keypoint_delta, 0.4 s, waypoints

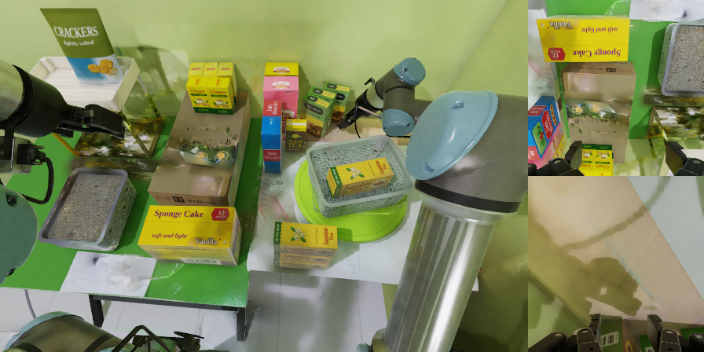R 260 745 693, -33 90 29, -68 0 -74, 51. L -307 352 319, 2 89 45, -100 0 5, 87. Camera 771, -4 85 53, 100 4 0

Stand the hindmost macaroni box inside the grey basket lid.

R503498503498499499502498507 L500500500496500500505500500
